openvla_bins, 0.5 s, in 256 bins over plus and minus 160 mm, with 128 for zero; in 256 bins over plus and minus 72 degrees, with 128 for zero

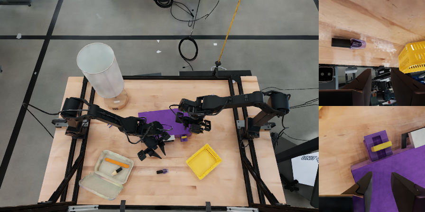R 148 119 1005, -27 60 76, -95 -27 -12, 19. L 14 246 953, 55 75 37, 78 -62 10, 20. Camera 1055, -1 -41 -91

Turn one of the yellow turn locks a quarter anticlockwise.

123 142 123 141 143 122 61 92 115 133 128 128 128 61
